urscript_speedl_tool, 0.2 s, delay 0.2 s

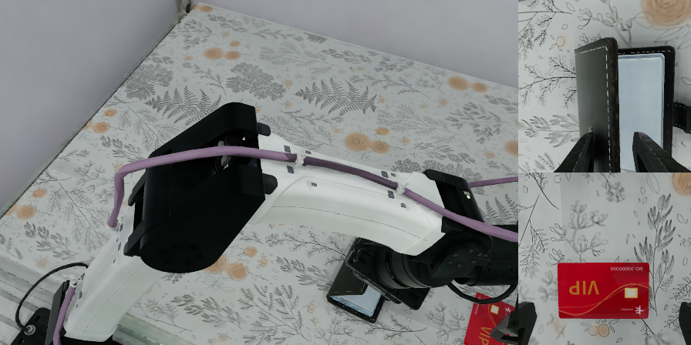R 320 640 288, -34 93 16, 44 1 90, 91. L 152 646 342, -12 90 42, 82 33 -47, 26. Camera 703, 0 78 62, 100 0 0

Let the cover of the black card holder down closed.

speedl(in_tool([0.002, 0.007, -0.007, -0.03, -0.01, -0.02]), a=5) # right
rq_move(0) # right
speedl(in_tool([-0.001, -0.003, 0.003, 0.00, 0.00, 0.00]), a=5) # left
rq_move(182) # left
